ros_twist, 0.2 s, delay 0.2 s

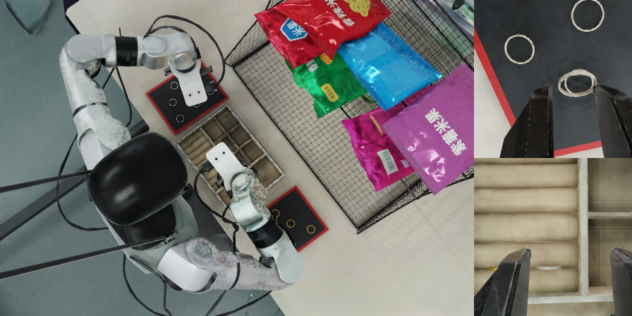R 182 -9 54, 6 49 -87, 100 0 7, 37. L 240 202 51, 2 -14 -99, -94 34 -7, 18. Camera 74 -173 1220, 12 15 -98, 79 -61 0

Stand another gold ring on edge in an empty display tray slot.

right_twist: {linear: {x: 0.042, y: -0.137, z: -0.005}, angular: {x: -0.50, y: -0.03, z: 0.07}}
right_gripper: {position: 0.037}
left_twist: {linear: {x: -0.052, y: -0.064, z: 0.015}, angular: {x: -0.46, y: 0.13, z: 0.18}}
left_gripper: {position: 0.013}
